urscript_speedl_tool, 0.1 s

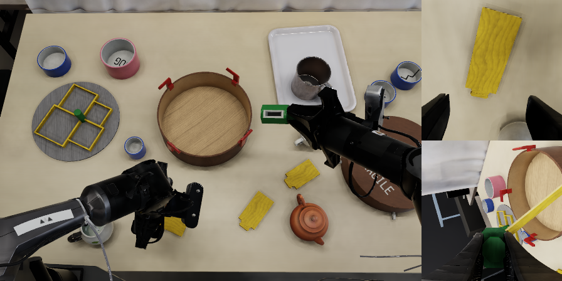R 142 588 284, -65 45 62, 26 89 -38, 18. L -128 763 154, -12 99 5, -20 2 -98, 67. Camera 849, -1 93 37, 100 1 0

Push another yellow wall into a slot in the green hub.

speedl(in_tool([0.000, 0.000, 0.000, 0.00, 0.00, 0.00]), a=5) # right
rq_move(255) # right
speedl(in_tool([-0.010, -0.001, 0.011, 0.01, -0.17, 0.33]), a=5) # left
rq_move(81) # left
